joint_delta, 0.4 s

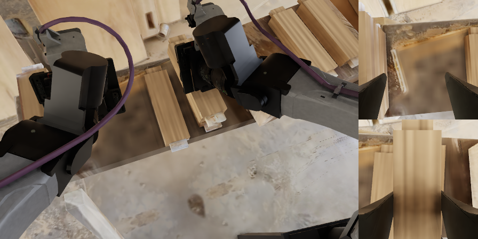R joints 37 105 78 -17 19 17, 412 -53 123, 74 16 -65, 21 -98 -1, 60. L joints -28 83 58 -16 -24 -23, 371 179 147, 79 4 -61, 8 -100 3, 83. Camera 96 94 660, 36 -15 -92, -19 -98 9

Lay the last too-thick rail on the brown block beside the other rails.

R307339405525338333485 L356703654494391340501
